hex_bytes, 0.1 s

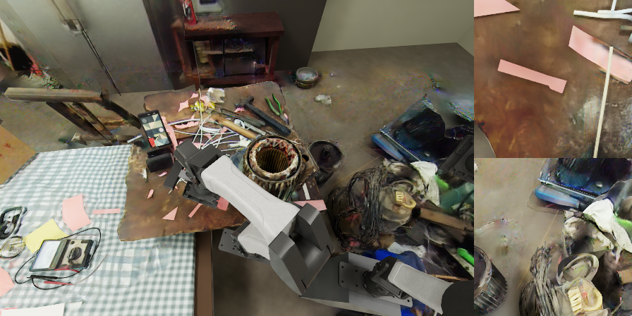R 596 517 281, 45 66 60, 80 -1 -60, 46. L -71 625 240, -19 98 9, 29 -3 96, 38. Camera 728, -1 84 54, 100 1 0

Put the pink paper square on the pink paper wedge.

8008008008008008005F47EF81A7667C78718CC858
